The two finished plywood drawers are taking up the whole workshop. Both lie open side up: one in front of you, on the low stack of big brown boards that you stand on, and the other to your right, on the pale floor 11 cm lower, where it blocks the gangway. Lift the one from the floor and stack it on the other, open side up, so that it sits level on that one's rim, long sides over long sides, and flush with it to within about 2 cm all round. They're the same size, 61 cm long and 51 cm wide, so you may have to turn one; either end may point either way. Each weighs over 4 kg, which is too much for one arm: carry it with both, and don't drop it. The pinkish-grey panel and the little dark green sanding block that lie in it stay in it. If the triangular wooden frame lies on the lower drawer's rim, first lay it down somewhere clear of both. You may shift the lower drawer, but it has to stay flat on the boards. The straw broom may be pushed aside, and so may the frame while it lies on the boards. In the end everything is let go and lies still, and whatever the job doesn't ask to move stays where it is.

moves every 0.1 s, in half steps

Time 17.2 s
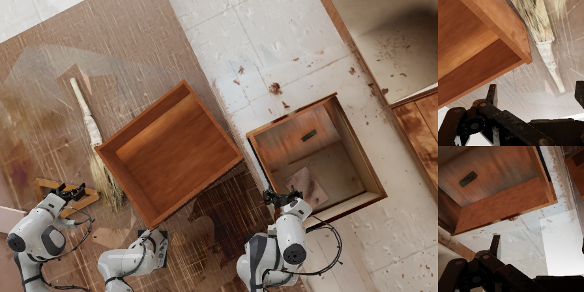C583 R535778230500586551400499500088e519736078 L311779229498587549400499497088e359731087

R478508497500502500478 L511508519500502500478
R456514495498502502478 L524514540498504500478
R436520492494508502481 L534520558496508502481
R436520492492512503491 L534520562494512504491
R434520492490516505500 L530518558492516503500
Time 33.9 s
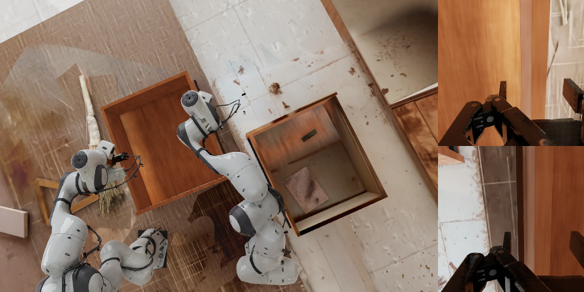C583 R451826305504600491407500463066e511746208 L340826255500600501407500462066e355711147

R547426485 L541430492
R559458484 L561462492
R561476480 L564478494
R561492478 L568492494502500502500
R565498480 L568494494
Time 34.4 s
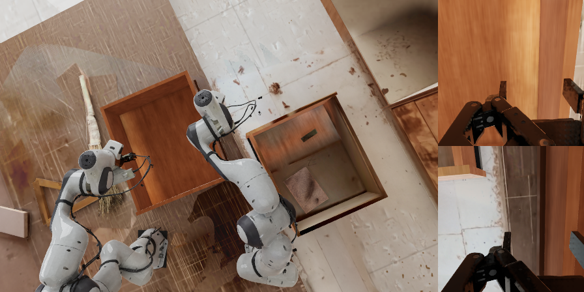C583 R467816301504599490407500463066e518735201 L356818255499600501407500462066e353711141

R565504480 L569494492
R565506478 L566496494502498502500
R563508478502498502500 L570498494504498502500
R563508480 L572498494
R565510480 L566498494504500502500
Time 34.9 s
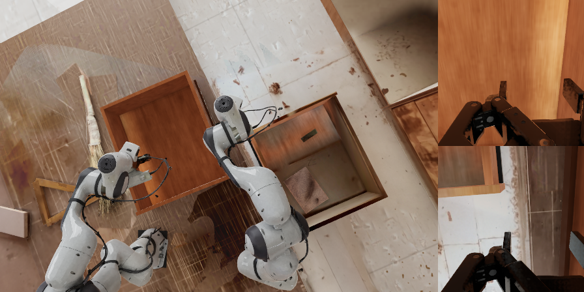C583 R485817297504600491407500462066e526727193 L374816254498600504408499462066e355711140

R563512480 L566498494
R563512480 L570500494504498502500
R563512480502498502500 L570500496504498500500
R565510482 L568502498504500502500
R565510480 L568502496504498502500
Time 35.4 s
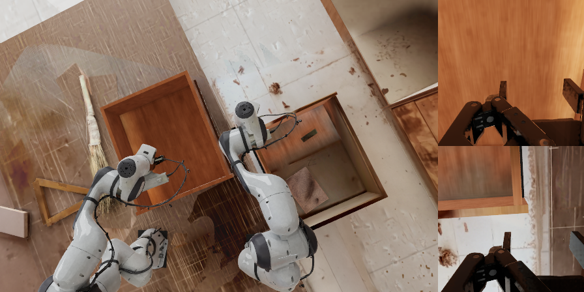C583 R503820293503600492408500462066e530722185 L392816253496600507408500461066e358710141

R563510482 L568500498
R561510482 L570498496504500502500
R563510482502498502500 L566498498
R565510480 L570500496504498502500
R565508480 L568500498
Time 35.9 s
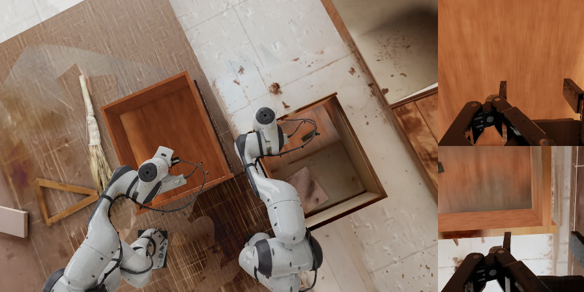C583 R521822288502600493408499461066e532718179 L410815252495599511408500461066e363710144

R563508482 L568500498504498502500
R563508484 L568496498504498502500
R565510482502498500500 L568496498504500502500
R563510482 L568498498504500502500
R561510480 L566498500504498502500
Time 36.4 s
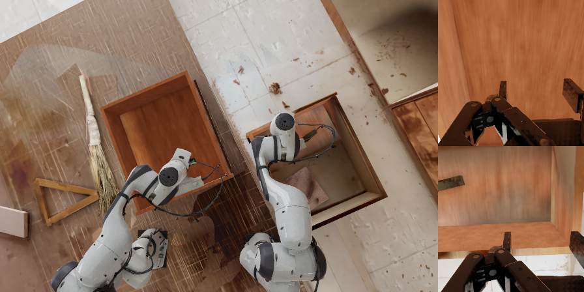C583 R538824284503600494408500461066e534716175 L429814251494599514408500460066e369710148

R563508482 L568498498504498502500
R565508484502500502500 L568498498504498504500
R565510484 L566500498
R563510482 L568500498504500504500
R561510482502498502500 L566500500
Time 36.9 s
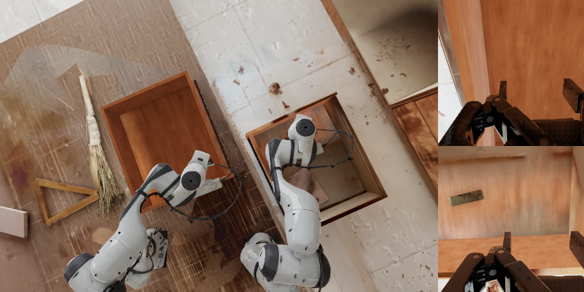C583 R556826280502600495408500461066e537716173 L447814251492598517408500460066e377711154

R561510484 L566500498504498502500
R563512482 L566502498504498502500
R563510484 L568502498506498504500
R563512486 L568502498504498504500
R565512486502498502500 L568500500504498504500
